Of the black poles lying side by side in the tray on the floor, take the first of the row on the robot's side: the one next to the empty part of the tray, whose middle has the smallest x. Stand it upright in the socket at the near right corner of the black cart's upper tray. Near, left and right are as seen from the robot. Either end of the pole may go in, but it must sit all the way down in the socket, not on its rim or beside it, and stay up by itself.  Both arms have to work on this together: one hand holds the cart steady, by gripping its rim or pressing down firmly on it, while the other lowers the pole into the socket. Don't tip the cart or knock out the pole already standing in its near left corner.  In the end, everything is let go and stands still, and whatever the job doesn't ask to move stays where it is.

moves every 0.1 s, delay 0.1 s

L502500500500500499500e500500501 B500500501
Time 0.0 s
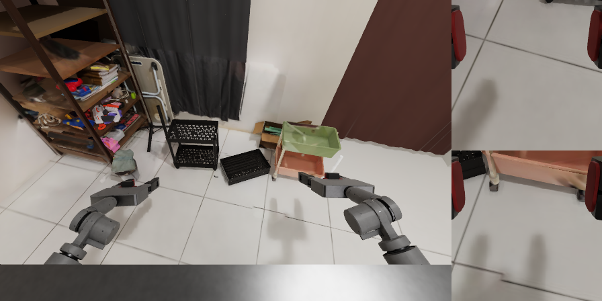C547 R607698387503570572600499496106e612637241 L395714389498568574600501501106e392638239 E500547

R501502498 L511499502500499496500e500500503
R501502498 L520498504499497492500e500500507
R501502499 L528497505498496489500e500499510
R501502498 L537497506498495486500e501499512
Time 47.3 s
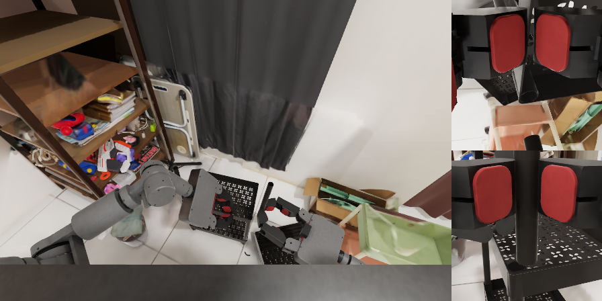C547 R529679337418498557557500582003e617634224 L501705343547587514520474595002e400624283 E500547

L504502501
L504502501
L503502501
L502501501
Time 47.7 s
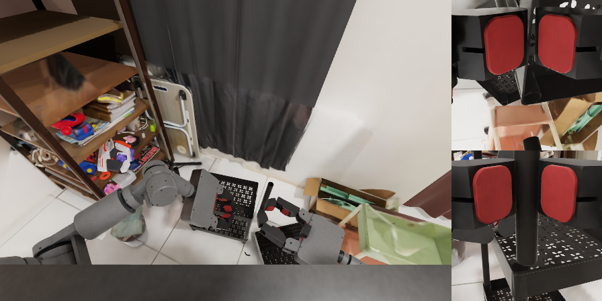C547 R529679337418498557557500582003e617634224 L502706343547587514520474595002e401624283 E500547

L502501501
L503502501
Re494501499 L502502500
Re494501499 L502502501
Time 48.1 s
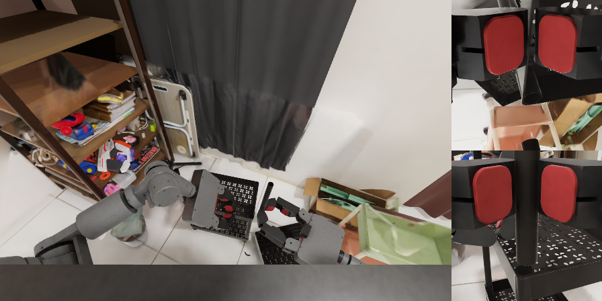C547 R529679337418498557557500582003e616634224 L503706343547587514520474595002e402623283 E500547

L503502501
L502501500
L501501500
L502501501
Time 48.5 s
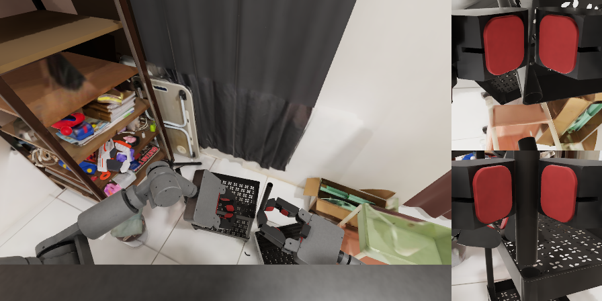C547 R529679337418498557557500582003e615635224 L505706344547587514520474595002e402623283 E500547

L502501501
L502502500
L502502500
L502502501
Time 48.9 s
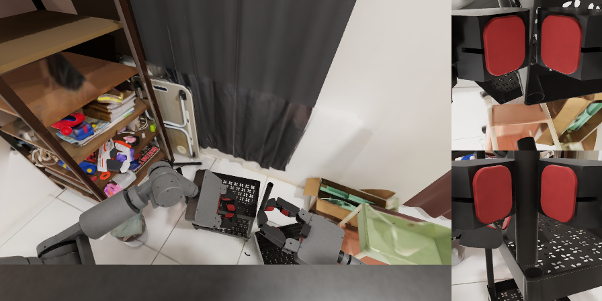C547 R529679337418498557557500582003e615635224 L506707344548587514520474594002e403623283 E500547

L502502501
hold
hold
hold
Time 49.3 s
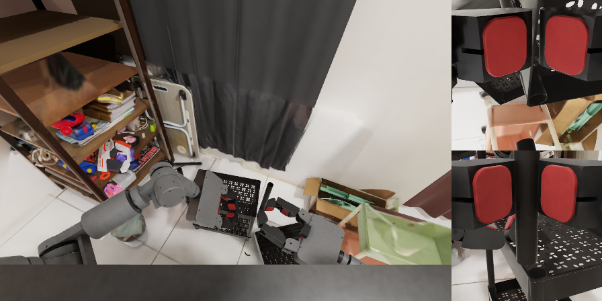C547 R529679337418499557557500582003e615635224 L506707344548587514520474594002e404623283 E500547

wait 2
R498501503500500500507
R496502506
R496502507
R496502506
R496501506500499500500
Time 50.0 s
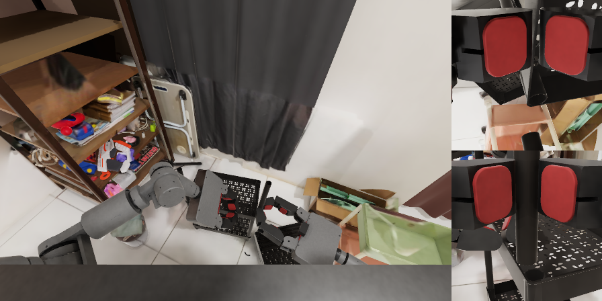C547 R528680340418498557557501582003e614635227 L506707344548587514520474594002e404623283 E500547

R497501505
R498501505
R498500504
R498501503
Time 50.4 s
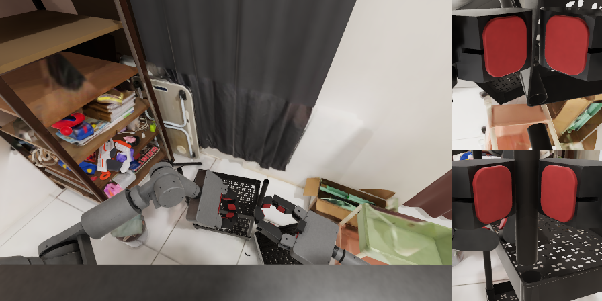C547 R527680341417499556556501583003e614636229 L506707344548587514520474594002e404623283 E500547

R498502502
R499502502
R499502502
R499501502
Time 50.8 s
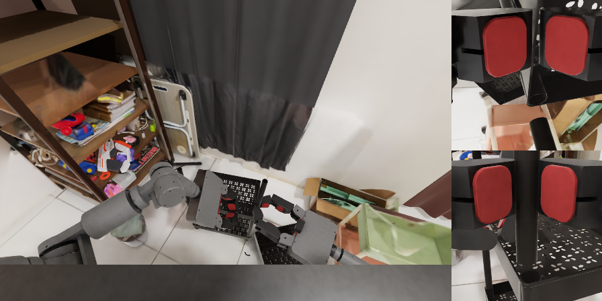C547 R526682342417499556556501583003e613636231 L506707344548587514520474594002e404623283 E500547

R499501502
R498502502
R498502502
R499501502
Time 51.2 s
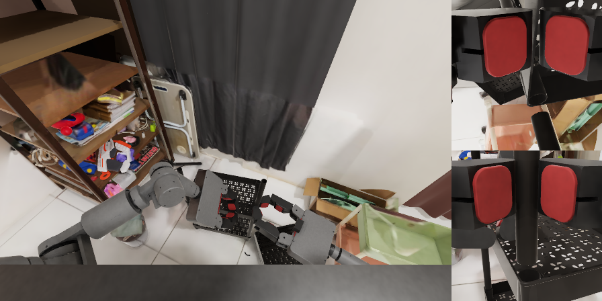C547 R525683343417499556556501583003e612636232 L506707344548587514520474594002e404623283 E500547

R500501501
R500502501
R500502500
R500502500
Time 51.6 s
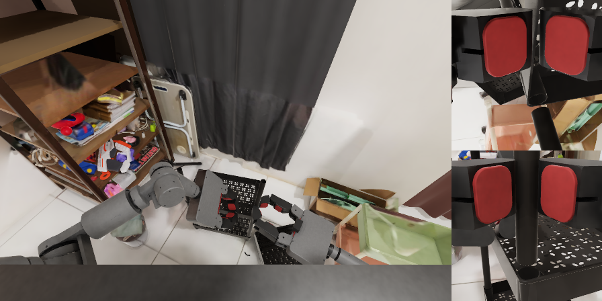C547 R525684343417499556556501583003e612636234 L506707344548587514520474594002e404623283 E500547

hold
hold
hold
hold
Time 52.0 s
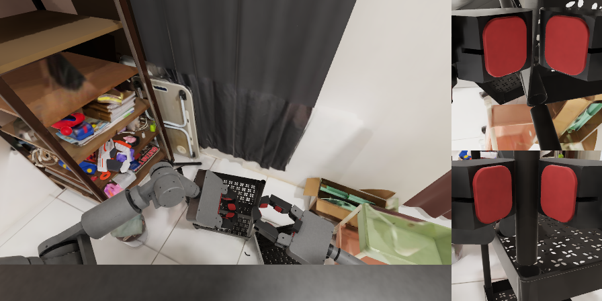C547 R525684343417499556556501583003e612636234 L506707344548587514520474594002e404623283 E500547

hold
R500502501
R500503501
R501503501
R501502501
R500502500
